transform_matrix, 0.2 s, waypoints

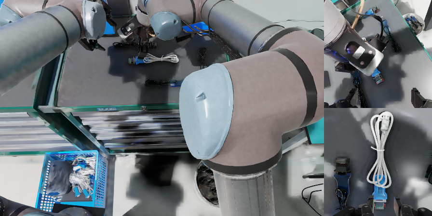R 640 174 65, -4 25 -97, -99 -15 0, 36. L 593 260 191, 16 -33 -93, -92 30 -27, 88. Camera 77 13 751, 43 7 -90, 9 -100 -4
right matrix: 0.143 -0.989 -0.040 0.640 -0.956 -0.148 0.252 0.174 -0.255 0.002 -0.967 0.065; gripper: 0.036
left matrix: -0.369 -0.916 0.159 0.593 -0.893 0.302 -0.334 0.260 0.258 -0.265 -0.929 0.191; gripper: 0.088

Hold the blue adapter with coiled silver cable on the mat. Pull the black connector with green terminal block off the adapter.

right matrix: 0.143 -0.989 -0.040 0.640 -0.955 -0.149 0.258 0.174 -0.261 0.001 -0.965 0.065
left matrix: -0.015 -0.996 0.092 0.628 -0.902 -0.026 -0.431 0.254 0.431 -0.090 -0.898 0.100
